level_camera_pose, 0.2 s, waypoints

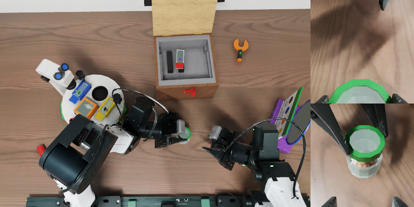R 149 823 172, -72 57 39, 48 0 88, 38. L 72 855 213, 90 44 1, 1 0 -100, 44. Camera 914, -2 94 35, 100 2 0
R537706293428557539548500588038 L518714303590544501501500400044

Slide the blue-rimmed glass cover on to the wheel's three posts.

R537706293428557539548499588038 L517715302590544501501499400038
